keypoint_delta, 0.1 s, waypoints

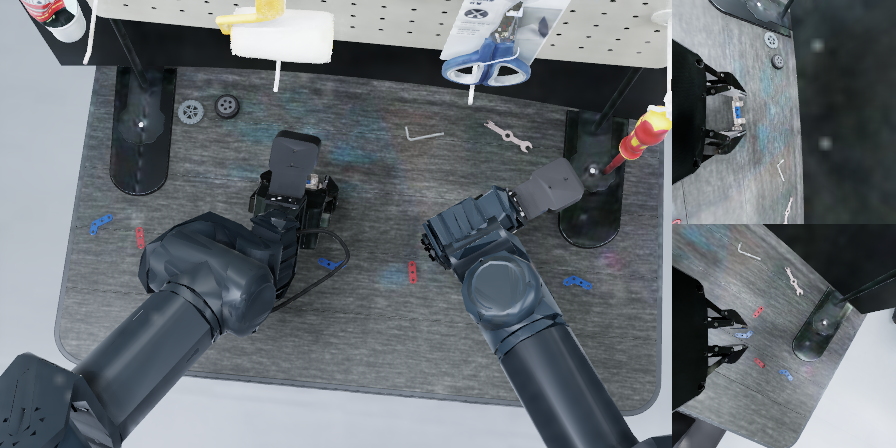R 185 1193 270, 23 97 12, 46 0 -89, 27. L -43 1212 354, 13 78 62, 98 0 -20, 55. Camera 1245, 0 97 24, 100 0 0

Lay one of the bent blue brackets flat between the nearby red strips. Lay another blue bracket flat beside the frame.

R499500500502499497498499505 L501499500501502500492501500
